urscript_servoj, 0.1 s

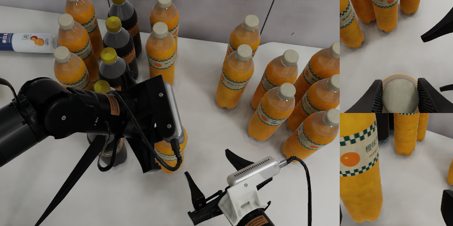R joints 50 80 -13 21 -42 -13, 245 -83 175, 72 57 -40, 61 -79 -1, 83. L joints -39 87 -73 -24 44 40, 282 0 281, 26 -61 -75, -92 -40 2, 30. Camera 80 -32 865, 35 6 -93, 15 -99 0
servoj([0.8810, 1.4032, -0.2300, 0.3672, -0.7353, -0.2226]) # right
rq_move(42) # right
servoj([-0.6802, 1.5128, -1.2725, -0.4231, 0.7696, 0.6999]) # left
rq_move(179) # left

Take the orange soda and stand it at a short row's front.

servoj([0.9690, 1.5746, -0.3770, 0.8099, -0.8943, -0.3787]) # right
rq_move(44) # right
servoj([-0.5998, 1.5826, -1.3186, -0.3833, 0.7251, 0.6336]) # left
rq_move(214) # left
